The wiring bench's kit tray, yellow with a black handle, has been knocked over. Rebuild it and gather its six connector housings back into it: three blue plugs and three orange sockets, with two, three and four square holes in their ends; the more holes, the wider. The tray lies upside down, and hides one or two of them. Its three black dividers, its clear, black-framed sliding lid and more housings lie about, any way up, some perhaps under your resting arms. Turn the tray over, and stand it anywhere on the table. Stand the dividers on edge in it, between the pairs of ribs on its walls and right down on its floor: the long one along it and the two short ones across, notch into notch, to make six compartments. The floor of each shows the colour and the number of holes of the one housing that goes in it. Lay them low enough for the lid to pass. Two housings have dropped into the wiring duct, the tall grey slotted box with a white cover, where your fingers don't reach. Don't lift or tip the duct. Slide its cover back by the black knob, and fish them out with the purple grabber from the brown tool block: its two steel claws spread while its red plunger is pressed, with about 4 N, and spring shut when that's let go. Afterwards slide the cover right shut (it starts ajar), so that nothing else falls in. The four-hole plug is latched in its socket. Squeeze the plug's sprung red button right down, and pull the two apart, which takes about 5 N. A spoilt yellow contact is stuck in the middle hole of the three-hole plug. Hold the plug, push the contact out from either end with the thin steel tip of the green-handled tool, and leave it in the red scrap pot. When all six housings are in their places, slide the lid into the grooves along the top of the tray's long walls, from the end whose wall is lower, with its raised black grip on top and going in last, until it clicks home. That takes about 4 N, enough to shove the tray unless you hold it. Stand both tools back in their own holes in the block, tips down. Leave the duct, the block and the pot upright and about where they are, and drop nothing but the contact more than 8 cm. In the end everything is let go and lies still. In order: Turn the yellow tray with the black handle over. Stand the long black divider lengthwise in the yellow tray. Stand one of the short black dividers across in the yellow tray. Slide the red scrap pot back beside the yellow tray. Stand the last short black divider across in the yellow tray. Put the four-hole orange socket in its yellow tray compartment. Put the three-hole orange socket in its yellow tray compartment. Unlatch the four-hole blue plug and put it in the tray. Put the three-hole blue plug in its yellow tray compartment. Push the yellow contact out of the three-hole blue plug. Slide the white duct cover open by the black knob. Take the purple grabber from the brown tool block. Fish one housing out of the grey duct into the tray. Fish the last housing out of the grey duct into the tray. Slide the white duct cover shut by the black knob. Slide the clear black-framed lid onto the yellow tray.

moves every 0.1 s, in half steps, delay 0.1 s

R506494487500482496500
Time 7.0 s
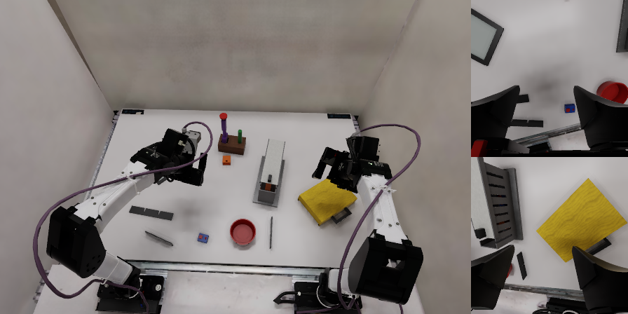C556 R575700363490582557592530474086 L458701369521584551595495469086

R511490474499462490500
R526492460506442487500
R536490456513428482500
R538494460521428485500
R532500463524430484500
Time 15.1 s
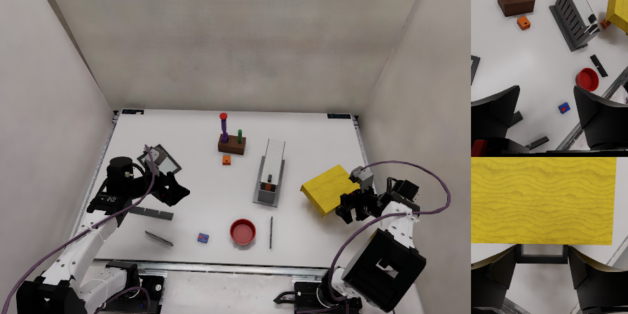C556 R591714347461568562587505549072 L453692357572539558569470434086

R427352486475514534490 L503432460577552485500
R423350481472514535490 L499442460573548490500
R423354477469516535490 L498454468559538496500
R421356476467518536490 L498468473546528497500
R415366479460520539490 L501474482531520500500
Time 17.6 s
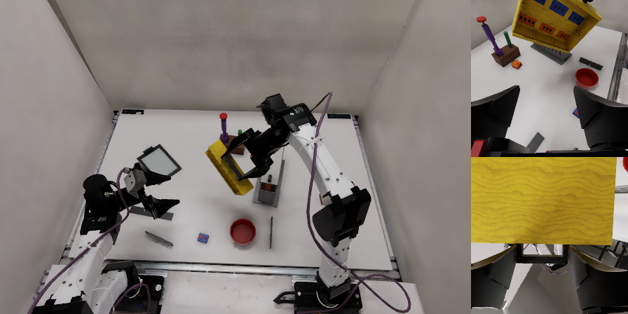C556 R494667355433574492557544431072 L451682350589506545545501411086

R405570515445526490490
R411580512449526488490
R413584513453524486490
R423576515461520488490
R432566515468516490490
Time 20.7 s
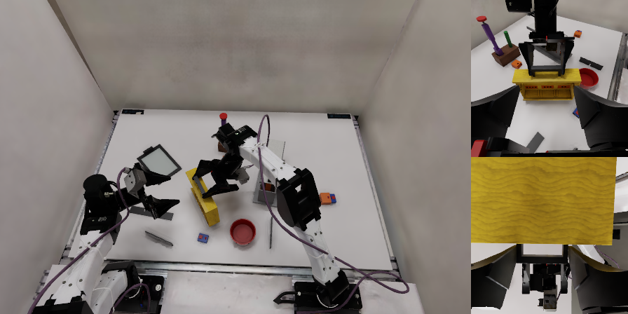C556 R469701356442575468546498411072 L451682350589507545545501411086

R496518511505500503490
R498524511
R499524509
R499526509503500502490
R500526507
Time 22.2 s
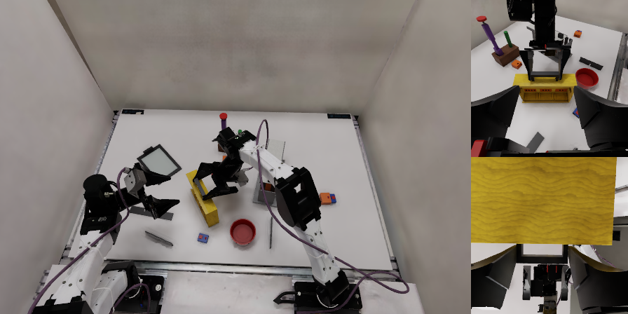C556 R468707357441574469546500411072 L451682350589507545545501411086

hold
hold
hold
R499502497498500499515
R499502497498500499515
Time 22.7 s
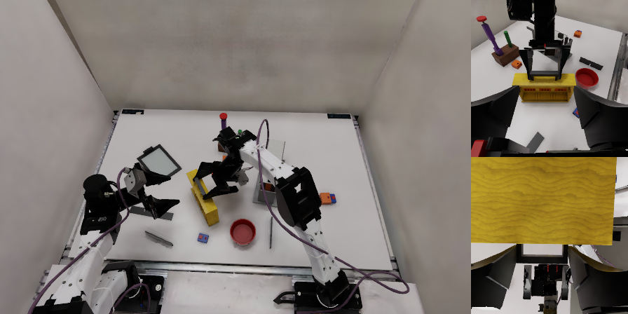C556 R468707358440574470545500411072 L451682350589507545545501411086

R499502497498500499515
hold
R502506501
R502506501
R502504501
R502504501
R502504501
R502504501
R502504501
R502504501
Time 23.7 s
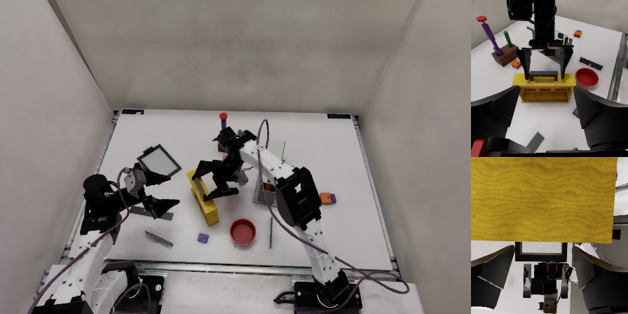C556 R468706358440573469546500411085 L451682350589507545545501411086

R502504501
R500506500
R500504500
R500504500
hold
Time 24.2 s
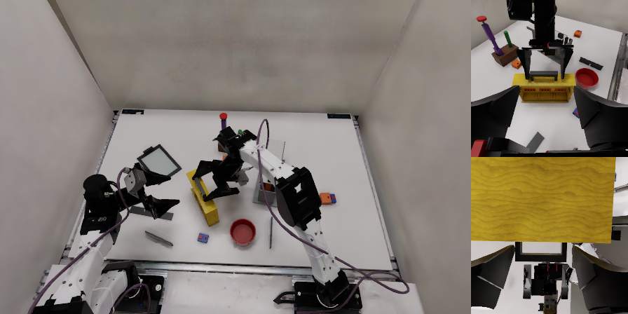C556 R468706358440574469545500411085 L451682350589507545545501411086

hold
R508480495498498499500 L515506518506496501500
R516458493497496498500 L529514536512492503500
R525438497502492501500 L553534548512494500500
R535432500507490504500 L573548553511496497500
R560452489519480507490 L569556544505498496500
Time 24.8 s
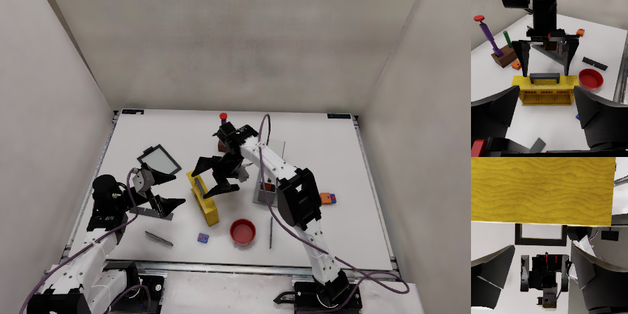C556 R469699358440574470547502412085 L456687353589508545545502411086

R580468476531470511490 L559548533504500498500
R606468452544458517479 L533510522511498497500
R623458436553450520486 L517482518516498496500
R630454431560446524477 L509474512515498495500
R629458433564444525486 L508478507512498496500
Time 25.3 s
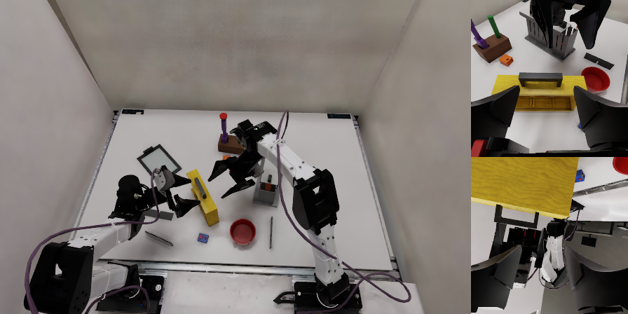C556 R486694352441575471561517423062 L464699357589511544545498410086

R625470435559446522490 L507484504509500496500
R620478437556448520500 L506488501507500497500
R596486448543460514500 L506490501
R578490456532470510500 L504494500
R545496471519480504500
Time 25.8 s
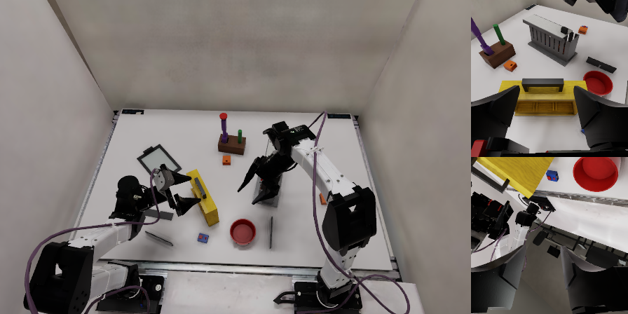C556 R508687342438576480573546450050 L465696357589507545545501411086

R524502479511486502500
R511508486504492500500
R509508489
R507506488
R506504490
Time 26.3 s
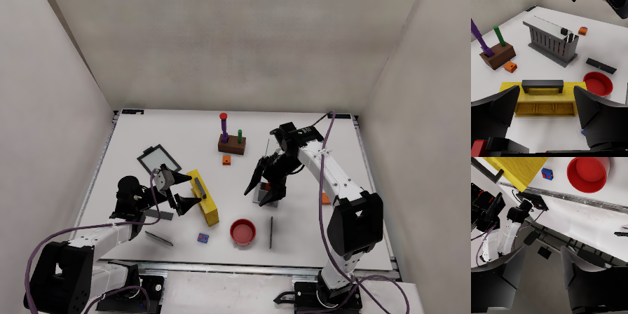C556 R512686340438576481575550458050 L465696357589507545545501411086

R505502491
R505500496
hold
hold
hold
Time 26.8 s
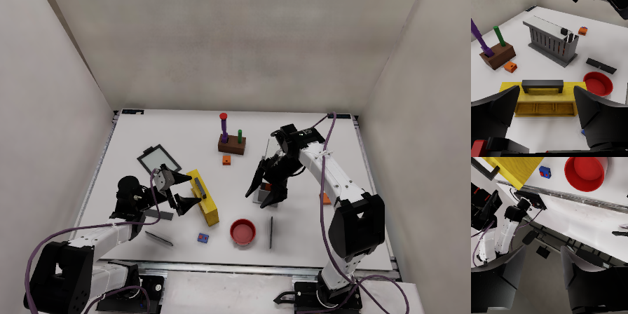C556 R512687339438576480576550459050 L465696357589507545545501411086

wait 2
L505506503
L512510507503500499500
L515516509
L516512512
L510498511508498498500
L509492512508498498500
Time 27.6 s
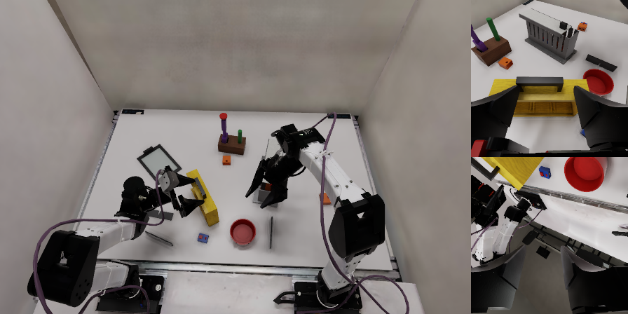C556 R513687339438576480576550459050 L467701358589509544544499410086

L510492511508498498500
L508496510508500498500
L508498510507500497500
L508498510507500497500
L510500506
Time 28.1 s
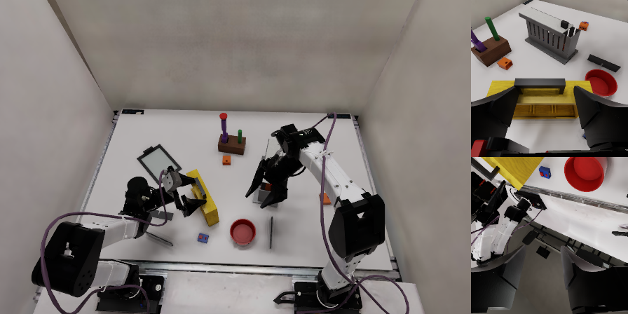C556 R513687339438576480576550459050 L469703359589509544545499410086

L509496505
L505492503505500499500
L501486505505500499500
L502488504
L502488504
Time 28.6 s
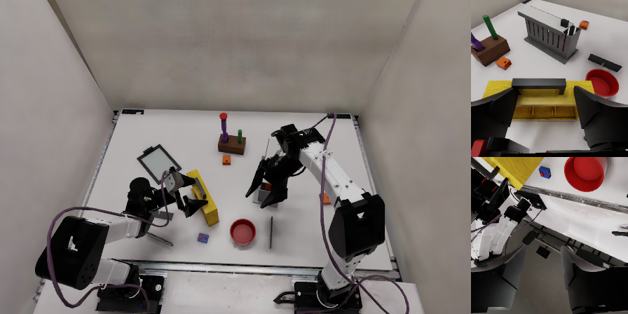C556 R513687339438576480576550459050 L470704359589509544544499410086

L502488504
L502488504
L501488505
L501488505
L500488504
L500488504
L501490503
L501490503
L501490503
L501492503
L501492503
L501494503
L501496503
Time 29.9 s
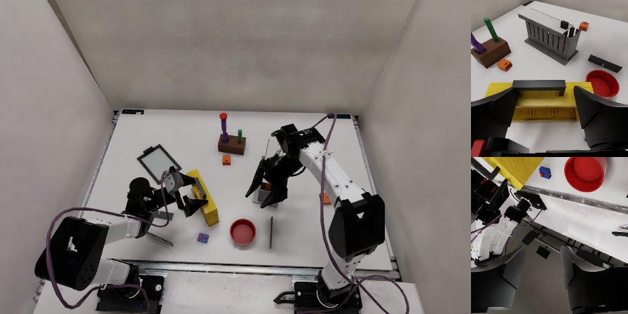C556 R513687339438576480576551459050 L470703359589508544544500410086

hold
hold
hold
L500502500500500500460
L500502500500500500460
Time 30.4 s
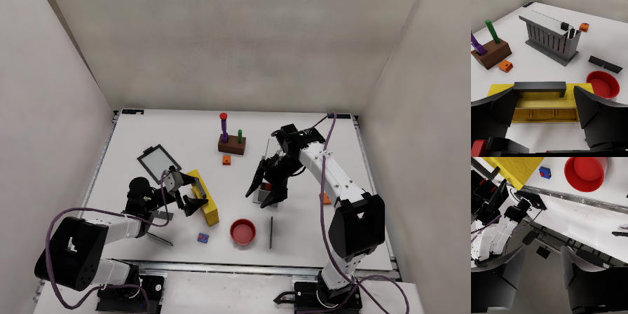C556 R513687339438576480576551459050 L470703359589507544544501410081

L500502500500500500460
L500502500500500500460
L500502500500500500460
L500502500500500500460
hold
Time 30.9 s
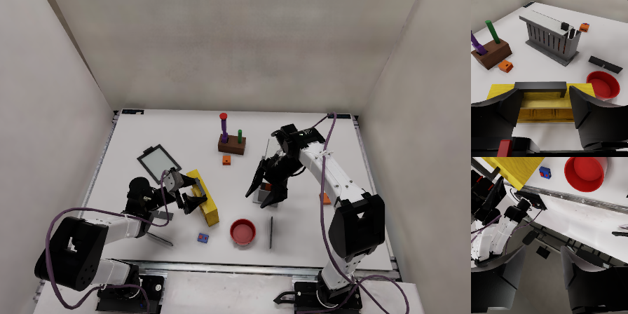C556 R513687339438576480576551459050 L470703359589507544544501410072

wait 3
L501486503497500501490
L501470505495500501490
L500450504490498501490
L497434501487496502490
L495440501473490502490
L494460506457486505490
L495488509448484509490
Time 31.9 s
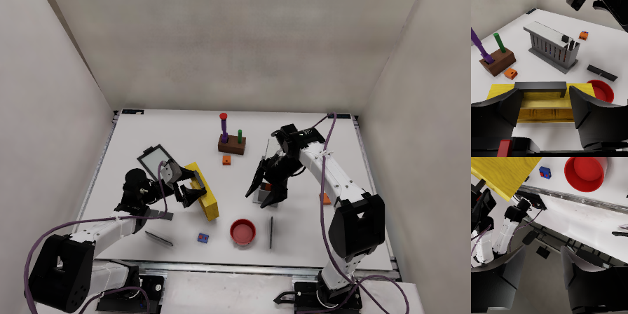C556 R513687339438576480576551459050 L470691361589508546546499411072

L497506505445484509490
L495520501440482511490
L493524500436478513490
L492524505432474515490
L493528508429472518490
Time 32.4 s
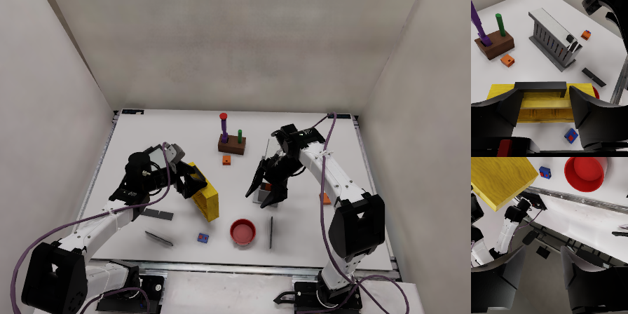C556 R513687339438576480576551459050 L470688365583525550555479419072

L491536507427472521490
L488542504424470522490
L489540503427470524490
L489538498429470525490
L491534495436474525490
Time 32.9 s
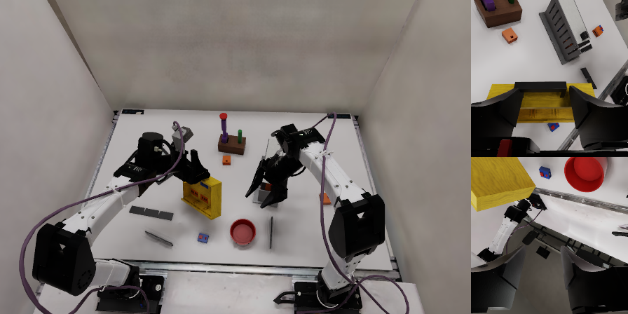C556 R513687339438576480576551459050 L470691371571552548570460441072

L489530491443476522490
L485532486446478524490
L483534482447476526490
L483536482441474532490
L483538482438472537490
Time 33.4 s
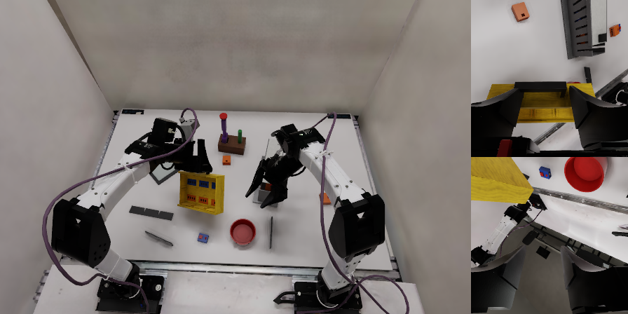C556 R513687339438576480576551459050 L470695375556572540582457463072

L481542481436472541490
L477546479434470544490
L475554476434470547490
L473558475435470550490
L473576475438472553490
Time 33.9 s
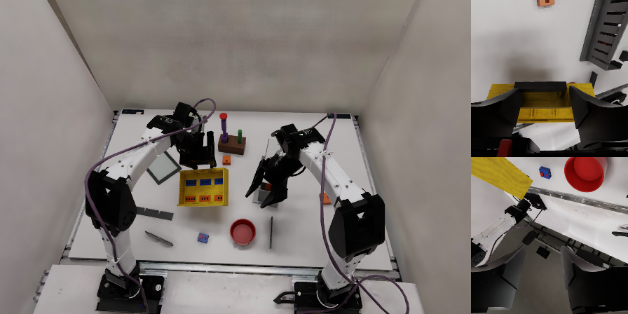C556 R513687339438576480576551459050 L471702381534591523594468487072

L473590472439474554490
L476596474447480550490
L478592475454484545490
L477570468464490532490
L479550462473492521490
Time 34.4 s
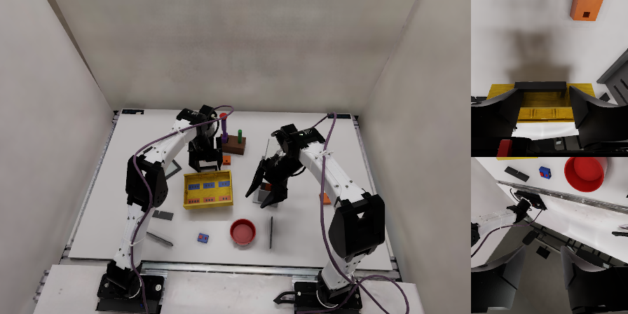C556 R513687339438576480576551459050 L472722387510599504599490503072

L477520453479496515490
L478502454481496512490
L481498458482498510490
L481496458483498509490
L481496458483498509490
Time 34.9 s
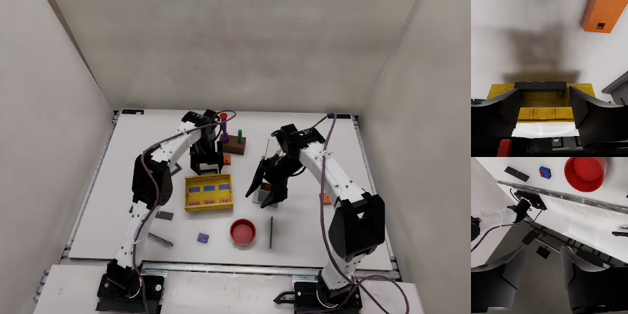C556 R513687339438576480576551459050 L472727387506600501600494505072

L481496458483498509490
L483496459485498510490
L485492463486500508490
L489490472490500505490
L492486481493500503490
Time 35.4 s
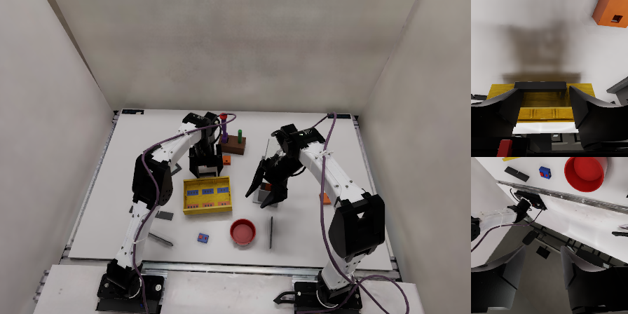C556 R513687339438576480576551459050 L470728383503600495600498506072

L495488490
L498488496
L500490500
L501490503
L502492504
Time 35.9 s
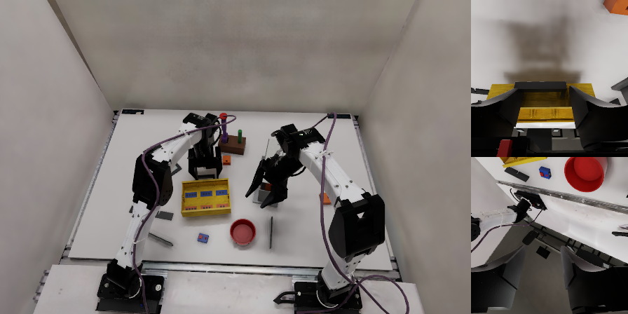C556 R513687339438576480576551459050 L469728381501600492600499507072

L502494504
hold
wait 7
L504516505
L505528508503500499490
L505530508
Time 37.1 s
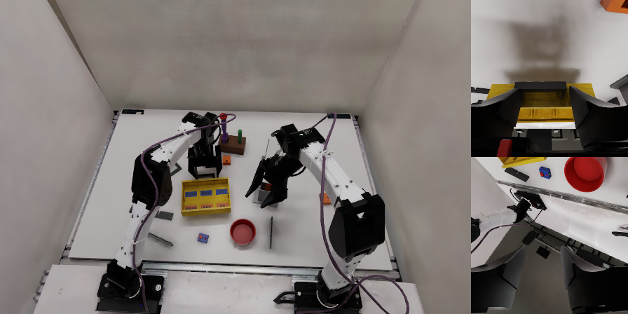C556 R513687339438576480576551459050 L470726381502600493600499507072

L504538505
L504536505
L506534506
L506528506
L506524506
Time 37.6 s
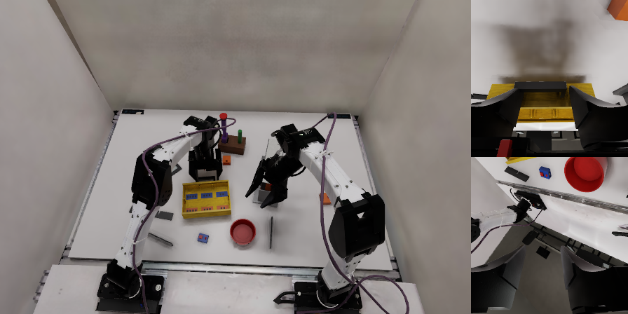C556 R513687339438576480576551459050 L469731381501600493600499507072

L502526504501500498490
L500528500
L502526501500500500490
L502522501
L502514504
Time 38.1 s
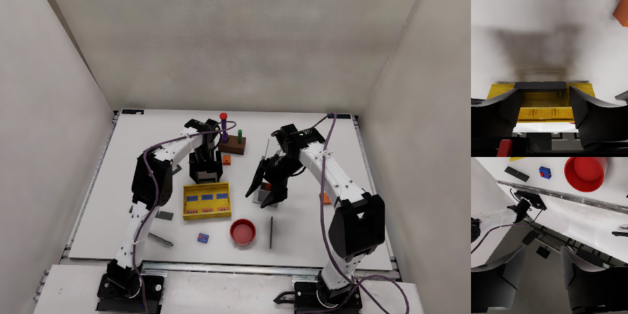C556 R513687339438576480576551459050 L470734381501600493600499507072

L502514504
L502512501
L502512501
L502512501
L500512500
L500510500
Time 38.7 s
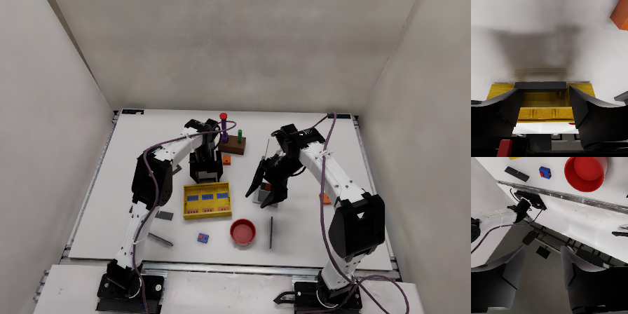C556 R513687339438576480576551459050 L470735381502600494600499507072

L500508500
L500504500
L500504500
L500504500
L500504500
L500504500
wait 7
L500502500498502499516
L500502500498502499515
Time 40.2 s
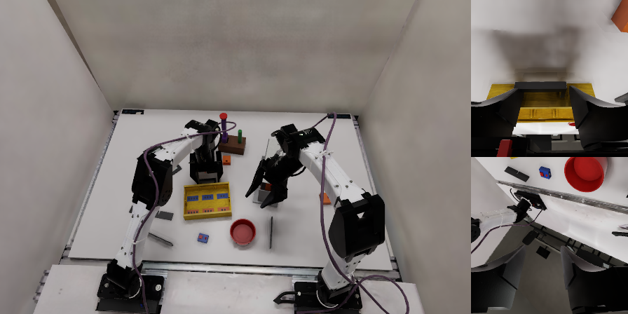C556 R513687339438576480576551459050 L470736381502600494600499507072

L500502500500502500515
hold
L502494501
L501494503
L501494503
L502496501
L502496501
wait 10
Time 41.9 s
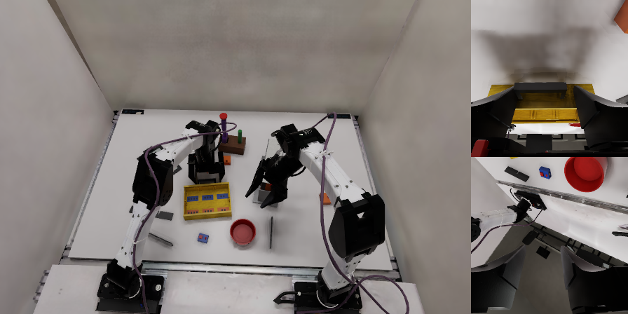C556 R513687339438576480576551459050 L470736381501600493600499506086

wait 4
L498470496
L497444493
L496420495501498498500
L495400501504496498500
L471410513511482502496
L446430519513466506500
L406458516516446512489
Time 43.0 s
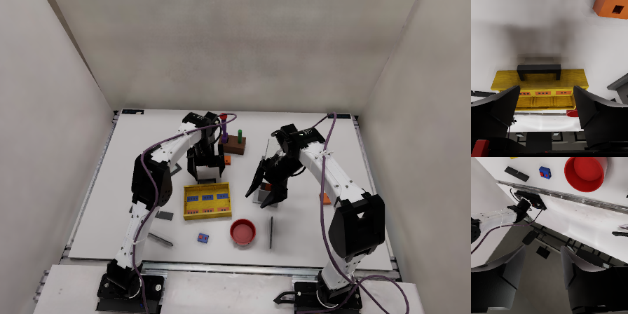C556 R513687339438576480576551459050 L470725383503600497600497507084

L373482517517430518492
L348502511518418520486
L347508513524416522491
L352516502527416521485
L358518492530416520491
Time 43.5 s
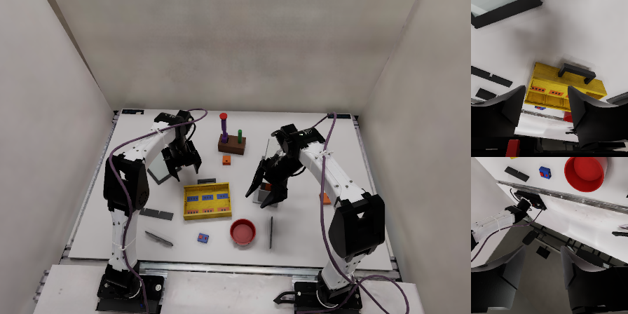C556 R513687339438576480576551459050 L448721380494600502590504543066

L359522478532416521486
L360524469533416522491
L363530460532416524494
L367536450532418524500
L377540440528422524500
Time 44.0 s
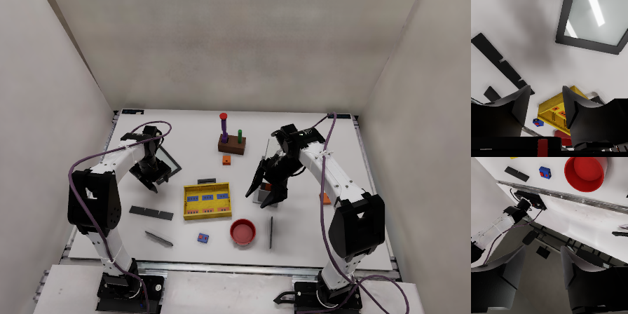C556 R513687339438576480576551459050 L424724369481598508561505579051

L383544430526424523500
L407538437520438521500
L426536441515452518500
L450524470511468513500
L465518488507478511500
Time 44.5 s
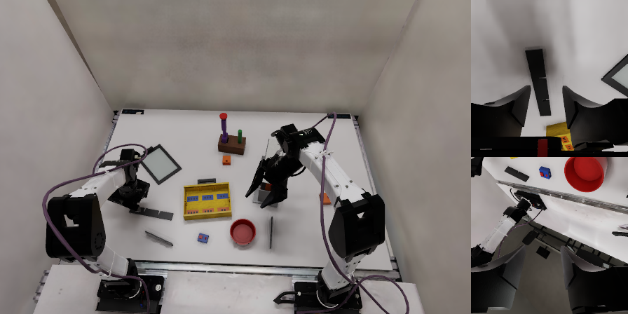C556 R513687339438576480576551459050 L408730354469595508529501596051

L474512501504484509500
L478512501502488508500
L479512497500490507500
L480512495500490507500
L483512494499492506500
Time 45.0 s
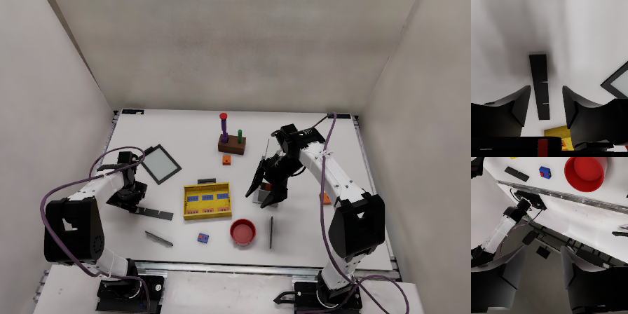C556 R513687339438576480576551459050 L406730355467594510525499597051

L488512493497494505500
L494508494
L498508496
L500508496
L500506496
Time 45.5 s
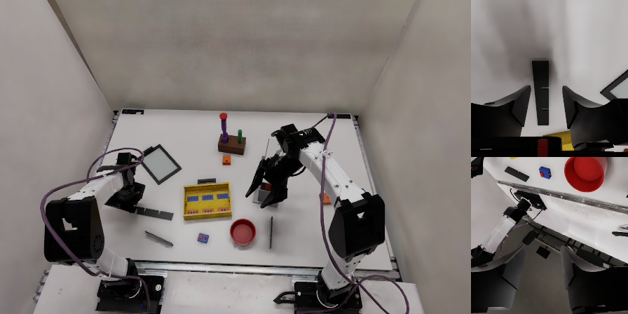C556 R513687339438576480576551459050 L404731354464593509522499598051

hold
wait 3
L501508503502500501500
L500516504
L499522506504500500500
L499518509
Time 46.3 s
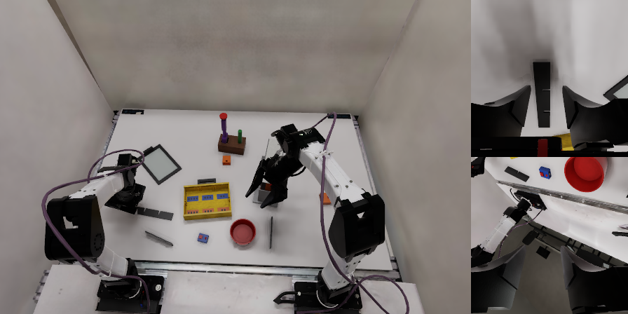C556 R513687339438576480576551459050 L404733354464593508521500598051

L498516508
L499514509502500501500
L501516503
L500518500
L500512500
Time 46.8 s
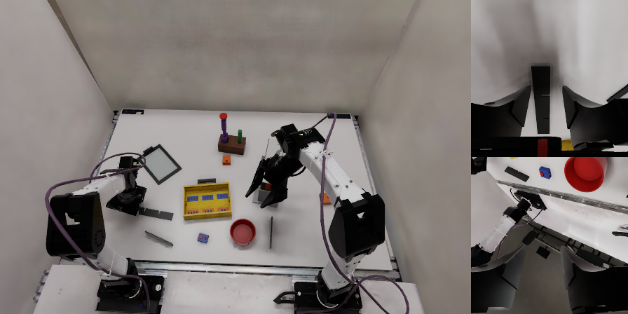C556 R513687339438576480576551459050 L404737354464593508521500598051

L501506503
L500502504
hold
hold
hold
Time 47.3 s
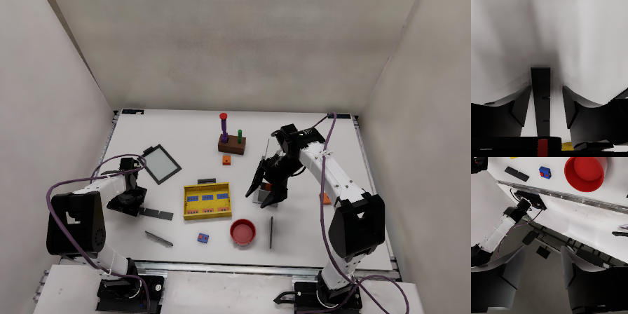C556 R513687339438576480576551459050 L404738354464593509521499598051

hold
L501500498498500499460
L501500498498500499460
L501500498498500499461
L501500498498500499474
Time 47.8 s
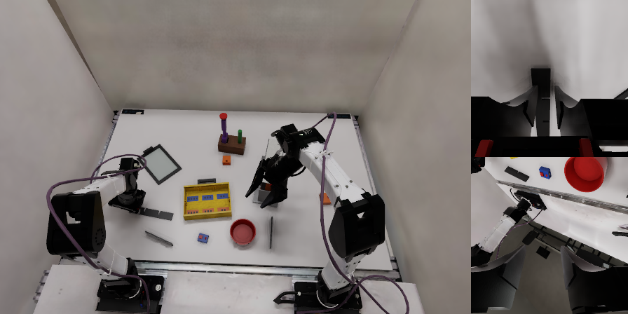C556 R513687339438576480576551459050 L404738354464593508521499598027

L501500498498502499474
L501498498498500499474
L500498500
L502498501
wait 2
R491504511511488504500 L501478503
R483508520524478507500 L501456503
R468514537542464511493 L502434504503500502490
R456514553558454516493 L505414510510500503490
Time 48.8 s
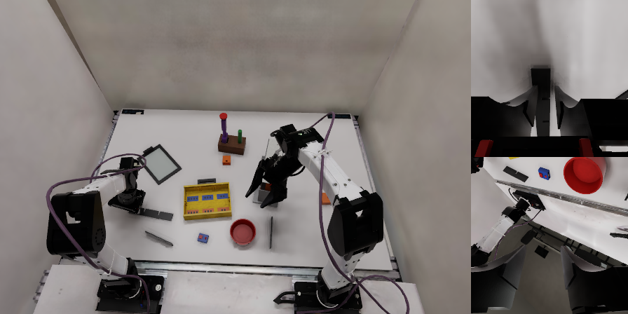C556 R512688340439576480577552462050 L404737353464593506521502598027

R445512560568444520489 L523400521524502507490
R442514565572442520494 L536392529537502513490
R443514568573440518490 L567390540555506514490
R443514568575440519494 L585388549569508513490
R440512569577440519491 L598400554578508507490
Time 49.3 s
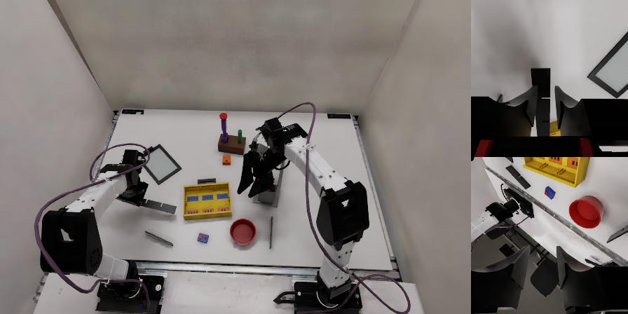C556 R504693349436575485576565503036 L411722357461589522526487596027

R440514569577440519494 L603416550581506502490
R441514572579442517492 L593446544574504498490
R440512573580442518495 L584462539567504494490
R440512576580442518500 L570462542563500489490
R437510577581442516500 L564456545560498485490
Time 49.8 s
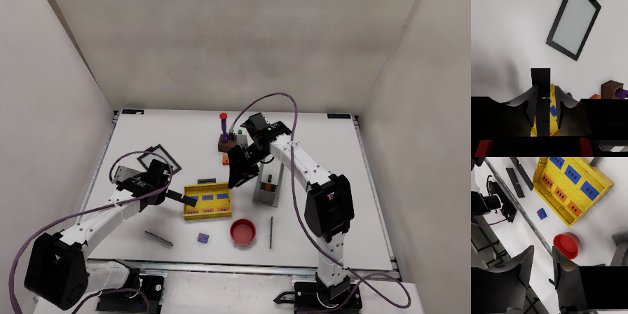C556 R494698359432573490560563549025 L431712362464574557537455581027

R439508575579446517500 L575444550568500476490
R439508571577448516500 L589436554573502467490
R449502558563460512500 L606434552581504458490
R456498550552468510500 L620426553585506448490
R468490537537480508500 L617438550580506445490
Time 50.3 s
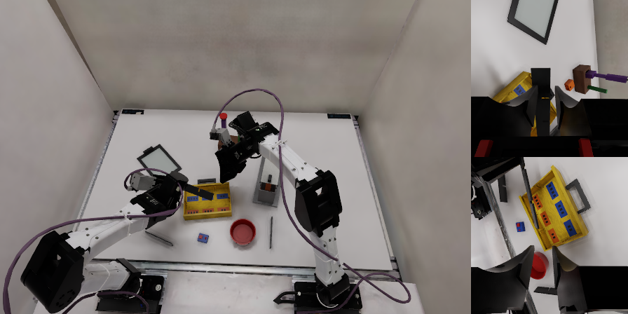C556 R486703368429570494537545581025 L446710367476556579535429561027

R476486528529488506500 L612452542573508444490
R482484522523492504500 L585474530555506456490
R483484520519494504500 L565486520539504465490
R484484519517496503500 L540470515531502472490
R484484516517496503500 L523460512525500478490
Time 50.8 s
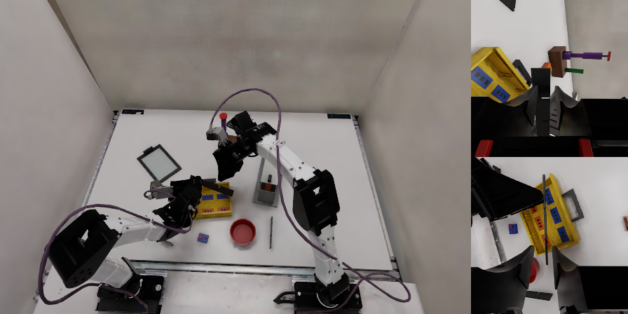C556 R484703371428569495532539586025 L463714371490537592525411539027

R486486515515496502500 L512458507520498482490
R489490510511498502500 L507462504515498486490
R496492507506500501500 L506470501512498488490
R501498505 L507474500511500490490
L505476499511500490490
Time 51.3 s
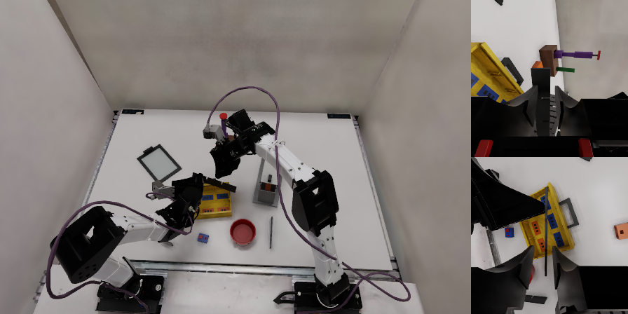C556 R482701373427568499529533590025 L464712373491532594520408534027

L503482499507500492490
L500486500506500494490
L502488501
L500492500
hold
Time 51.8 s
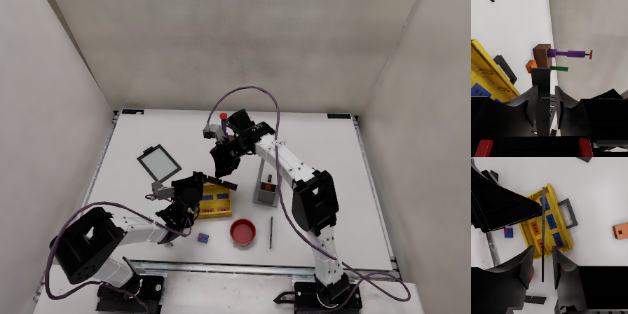C556 R482701373427568499529533590025 L465709373492529595516406530027

hold
hold
hold
R500500496
R500500496
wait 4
